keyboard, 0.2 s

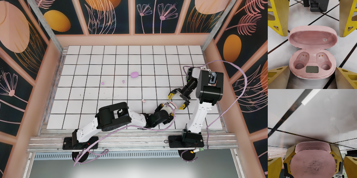R 267 914 399, -53 72 -46, 66 0 -75, 78. L 222 941 361, 66 48 58, 66 1 -75, 57. Camera 953, 0 88 48, 100 0 0

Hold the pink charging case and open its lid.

R> d1 r1 w1 L> x4
